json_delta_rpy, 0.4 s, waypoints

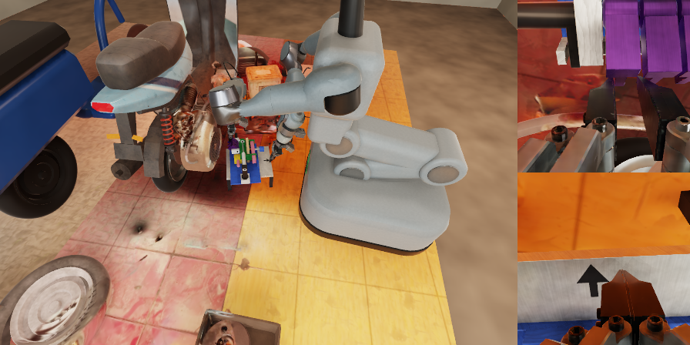R 235 -45 115, 32 12 -94, -34 94 0, 0. L 461 -66 200, 16 7 -98, -34 94 1, 16. Camera 63 880 1126, 16 -63 -76, -97 -25 0

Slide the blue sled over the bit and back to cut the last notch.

{"right": {"position": {"x": 0.0, "y": -0.1, "z": -0.1}}, "left": {"position": {"x": -18.8, "y": -1.0, "z": 32.7}, "rotation": {"roll": -0.3, "pitch": 0.0, "yaw": -0.1}}}
